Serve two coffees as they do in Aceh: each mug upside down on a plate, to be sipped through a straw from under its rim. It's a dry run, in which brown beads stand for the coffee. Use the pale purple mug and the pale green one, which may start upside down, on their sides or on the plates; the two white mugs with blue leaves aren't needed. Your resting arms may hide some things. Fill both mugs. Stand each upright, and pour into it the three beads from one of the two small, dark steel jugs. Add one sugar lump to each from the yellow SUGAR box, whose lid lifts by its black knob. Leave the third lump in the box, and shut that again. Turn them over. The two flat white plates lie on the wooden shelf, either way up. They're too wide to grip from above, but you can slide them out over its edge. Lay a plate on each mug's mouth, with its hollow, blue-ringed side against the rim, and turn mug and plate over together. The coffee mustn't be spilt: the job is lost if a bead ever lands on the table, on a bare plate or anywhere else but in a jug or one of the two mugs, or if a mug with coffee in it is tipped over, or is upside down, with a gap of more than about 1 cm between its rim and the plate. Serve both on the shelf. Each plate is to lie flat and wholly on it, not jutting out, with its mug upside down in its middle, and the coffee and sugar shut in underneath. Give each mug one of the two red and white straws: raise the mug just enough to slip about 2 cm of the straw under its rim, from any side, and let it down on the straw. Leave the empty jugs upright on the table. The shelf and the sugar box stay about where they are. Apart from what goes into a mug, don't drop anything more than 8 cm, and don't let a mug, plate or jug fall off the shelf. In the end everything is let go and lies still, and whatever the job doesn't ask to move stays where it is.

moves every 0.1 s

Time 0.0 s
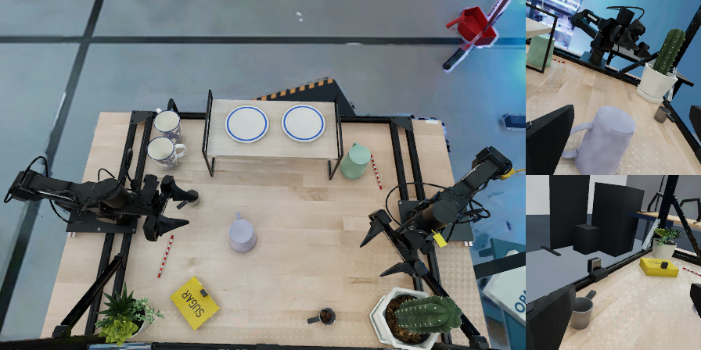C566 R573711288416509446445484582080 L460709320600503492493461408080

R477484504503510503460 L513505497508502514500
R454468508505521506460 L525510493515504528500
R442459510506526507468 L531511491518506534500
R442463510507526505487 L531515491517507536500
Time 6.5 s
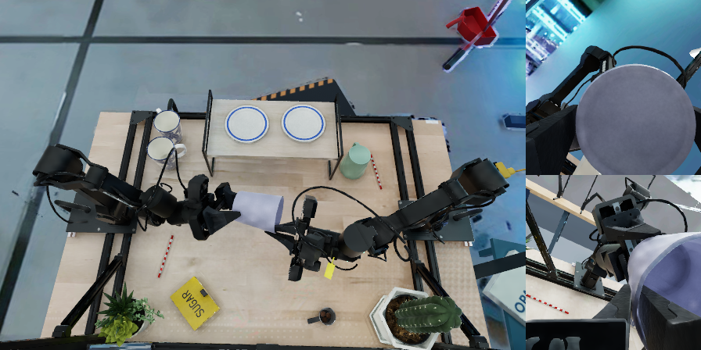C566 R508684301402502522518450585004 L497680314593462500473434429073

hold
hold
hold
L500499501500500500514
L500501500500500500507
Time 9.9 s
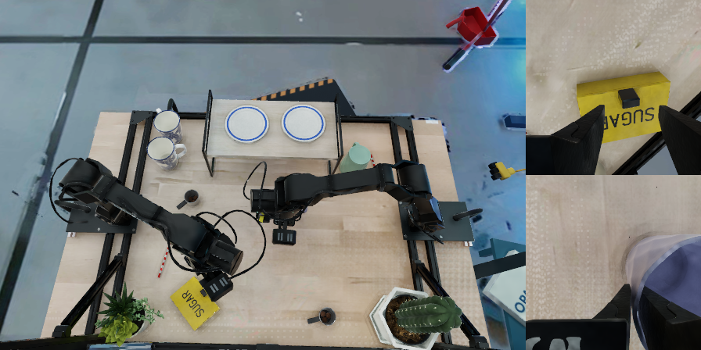C566 R520737324491599508506493600006 L468732278495596472563481425037

R501502500500500500525 L487525480506497532500
R501503500500500500519 L493514488504498519500
L496506494502499509500
L500502498
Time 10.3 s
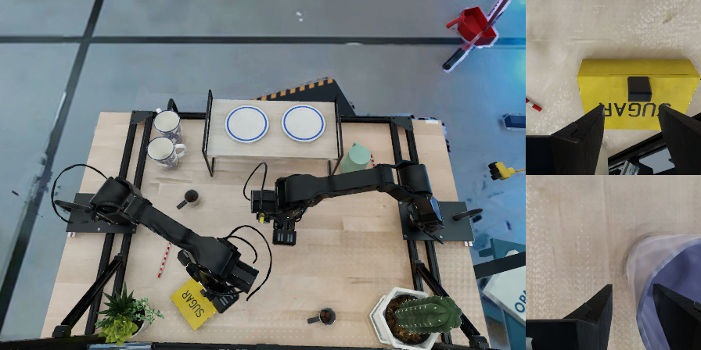C566 R520737324491599508506493600027 L465737274473593476567500426037

hold
hold
hold
R505482502500501500500 L497508493493500506500
R510465503500502501500 L494517486487500512500
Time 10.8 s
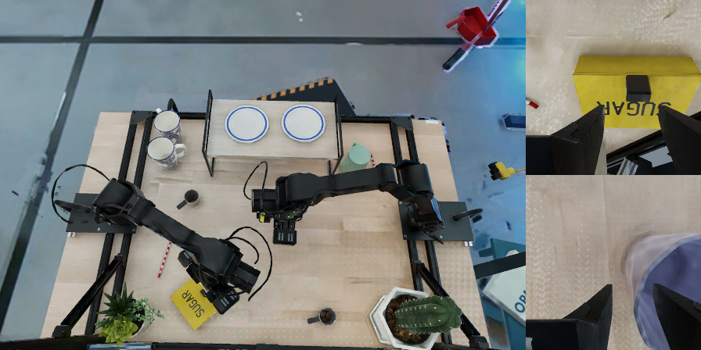C566 R521733324491599508507493600027 L464739272468590471568501426037

R527465510500506504540 L495521488487500512500
R544476517500510505540 L498520493490500509500
R553486526500515507539 L499513497495500505500
R557489531500518508520 L500507499498500503500
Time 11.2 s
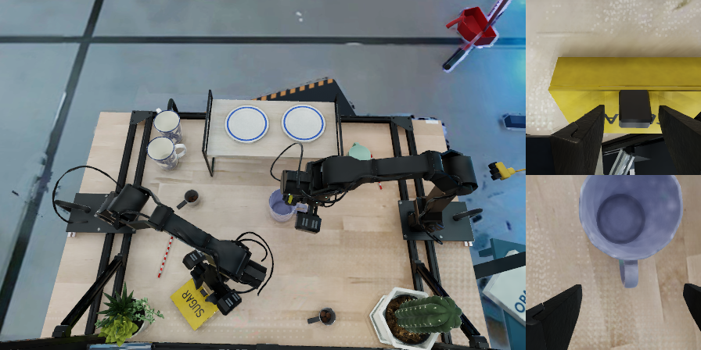C566 R536724330485599509519494598070 L463746269459582461568499427037

R558494536501521509509 L500502500499501500463
R556495539501523509500 L500501500500500500463
R554498542501525508500 L500500500500500500477
R552499544501527508500 L501500500500500500481
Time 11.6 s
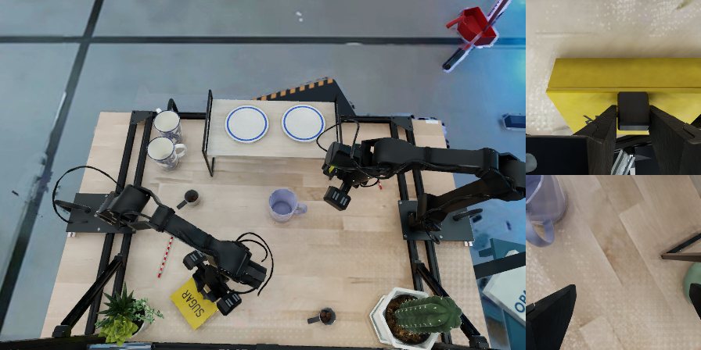C566 R561721347477596518554497584079 L463746269458582461568499426020

R550502546501520505500 L501500500500500500481
R550503547501513503500 L500500500500500500481
R545504545501505501500
R540504543
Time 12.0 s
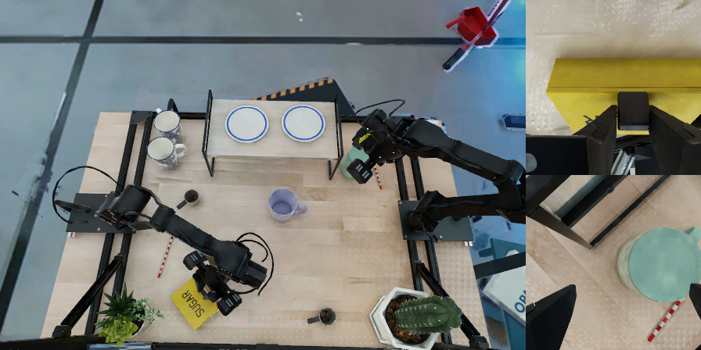C566 R579722364477595523568499573079 L463746269458582461568499426020

R525502528
R513501514
R504501504
R502500502
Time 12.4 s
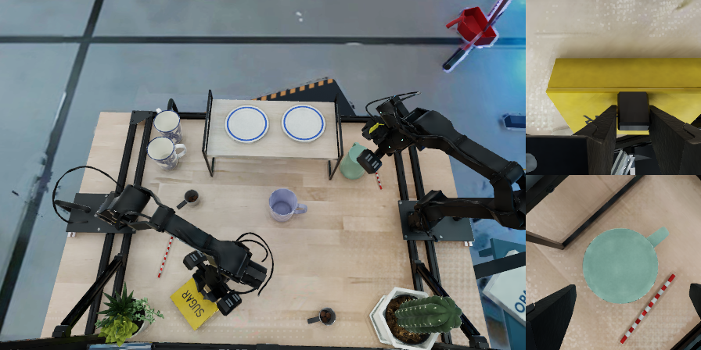C566 R586722371476594523568499574079 L463746269458582461568499426020

R500501500
hold
R494512500 L498492498509499490490
R487523501 L497484497517499481490
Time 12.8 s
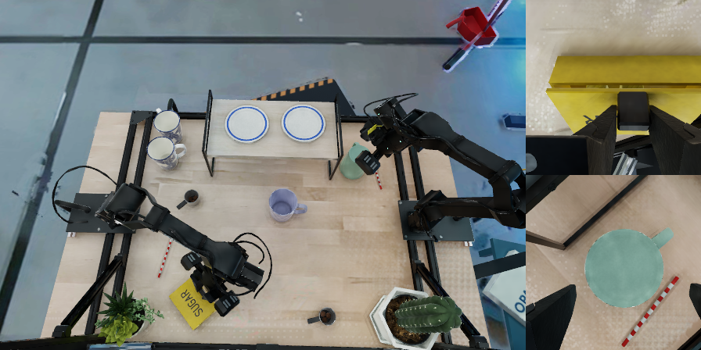C566 R584725371476595522567499574079 L462745269464587467567499426020

R488526503 L495480495521499476490
R491524506 L494481494521499477490
R495519506 L493482493521499476490
R496516504 L492483491521498476490
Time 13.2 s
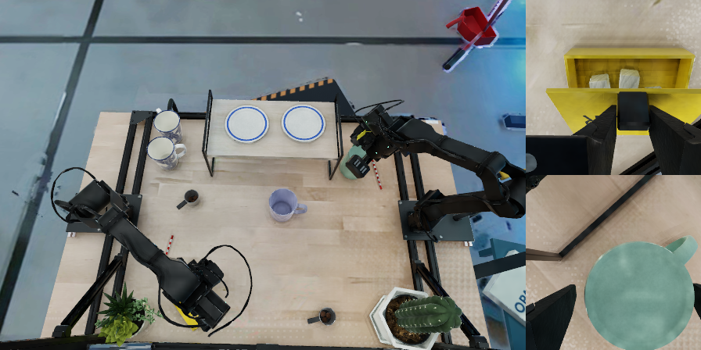C566 R581734373476594522567499574079 L460738267492599492567499426020

R498508502 L491486491521498477490
R500503501 L490487491520498478490
R500501500500500500460 L493491493514499484490
R500501500500500500460 L496494495508500490490
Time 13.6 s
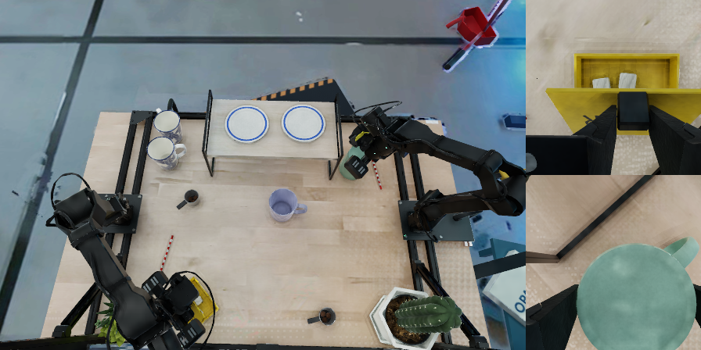C566 R580736373476595522567499574073 L456733263522596519567499426020

R500500500500500500460 L499497498503500496514
R500500500500500500460 L500499499501499499511
R500500500500500500460 L501499500500499500509
hold
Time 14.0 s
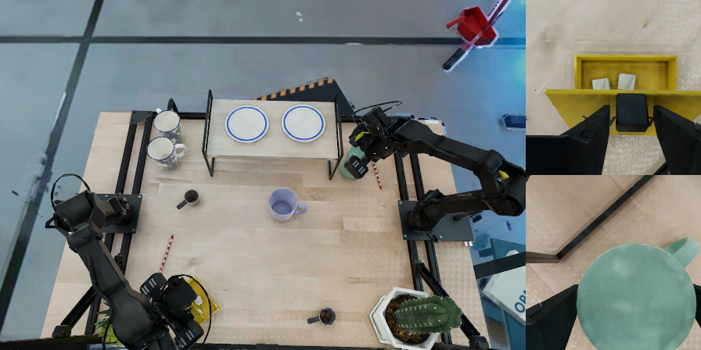C566 R580736373476594522567499574073 L456733263524595521567499426029

hold
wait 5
R502488492 L499483503499500500506
R503475484 L499467507500500500506
R500471466 L509461525
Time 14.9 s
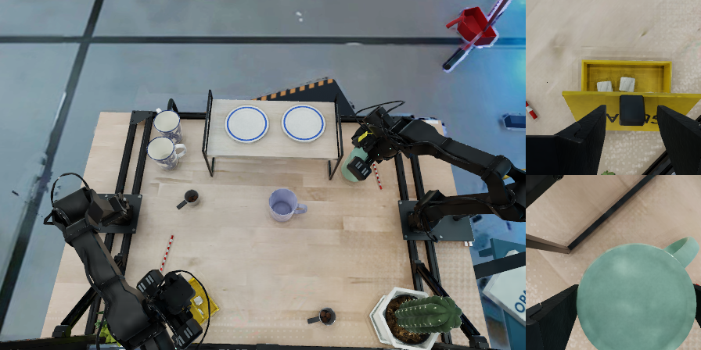C566 R581730368476595522567499575073 L457724265524595521568499426034

R498475451 L519465541
R489475444 L526467551497499497500
R483472443 L526467551494498494500
R476468447500497505490 L526468551487494486500
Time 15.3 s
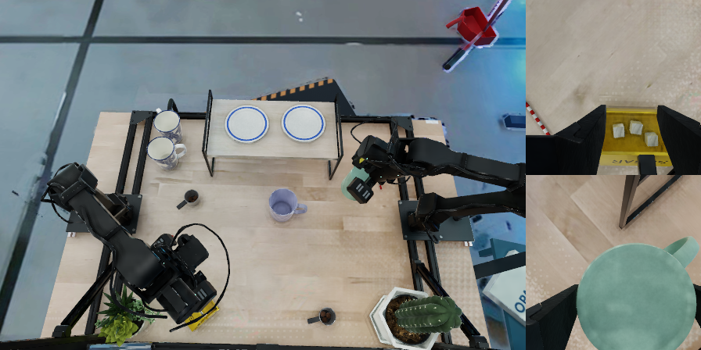C566 R575719347475594523566499575073 L467711284529594515569490428035

R472466451500493510490 L528468548480491478500
R469465458501486521490 L528467548478490471500
R468465462501481530490 L527466548479489467500
R466464466501480535490 L527465549484491464500
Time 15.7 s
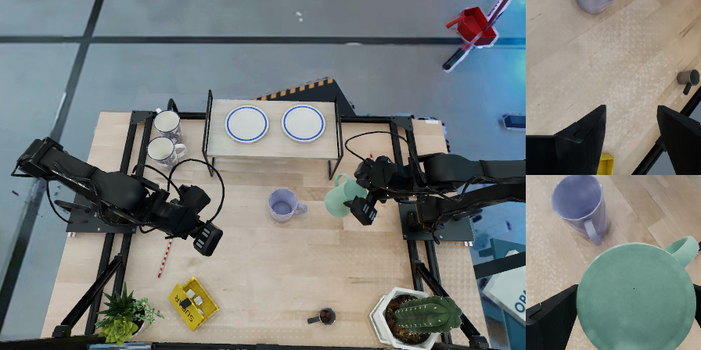C566 R563705330444581516547516587073 L479698304564577496565444448035

R465463467501480536490 L527465549488491462500
R463460470502483538490 L526465549494491461500
R462459473502485539490 L525465548498492460500
R460456477502489540490 L523466545502492463500
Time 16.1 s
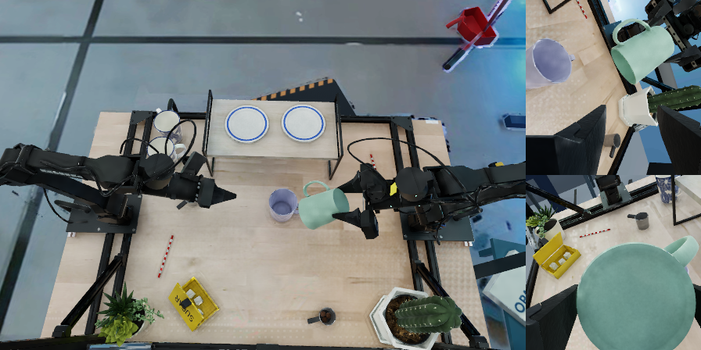C566 R547691319409541500513530594073 L490684324595533501530413461035

R459455482502492541490 L520470542505493466500
R459458493504497541490 L513479526504496477500
R459460506505502541490 L507490514502498488500
R468471523506507538490 L502497503501500496500
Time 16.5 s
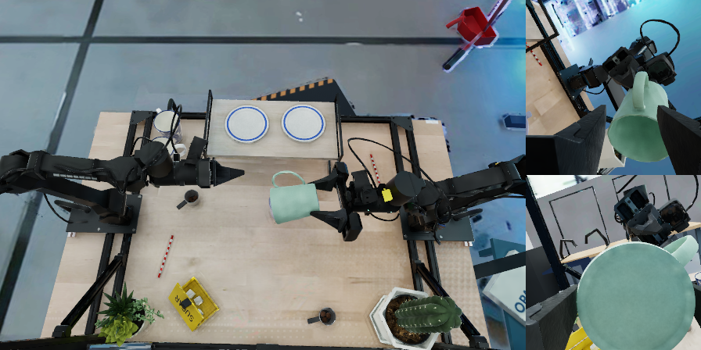C566 R532677316400492497495527596073 L495677333600506507508409458035

R478481534506511536490
R489492530505510525490
R497497520504507515490
R499500508502503506490
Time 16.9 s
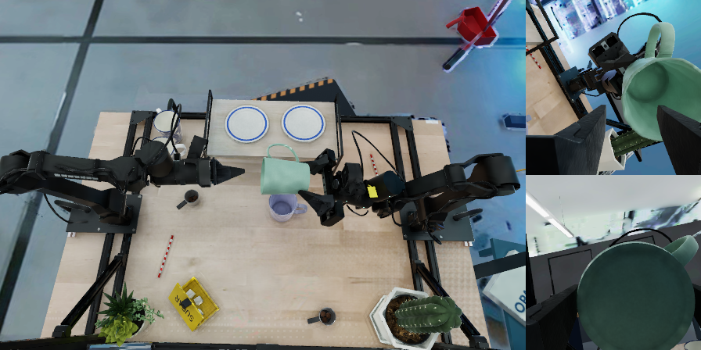C566 R525672328410457507499519598073 L495677334600504507507410458035

R499501502
hold
hold
hold
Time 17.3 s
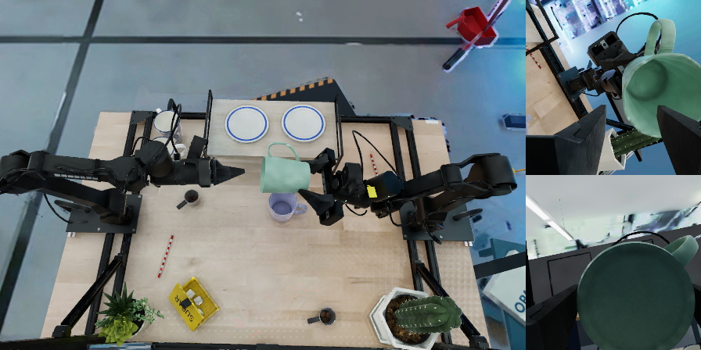C566 R525672328411455508499519598073 L495677334600504507507410458035

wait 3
L515502499
L530504499
L534503499
L530502500
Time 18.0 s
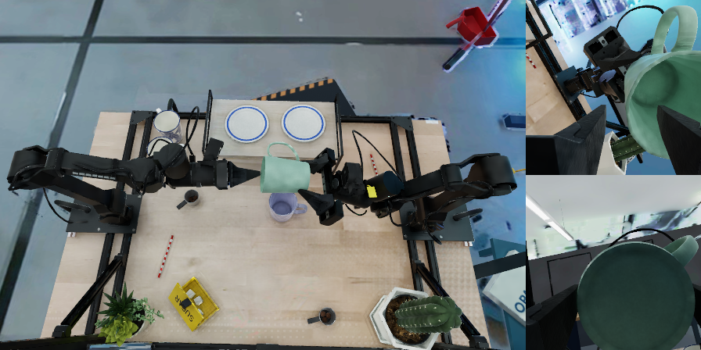C566 R525672328411455508499519598073 L505678333600505507507410458035

L523502500
L517501500
L509500501500500499465
L503499500500500499465
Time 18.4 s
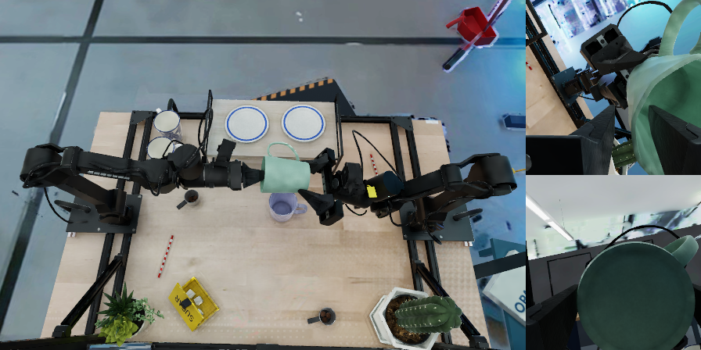C566 R525672328411455508499519598073 L511679333600504507507410458014

L500500500500500500478
hold
hold
hold
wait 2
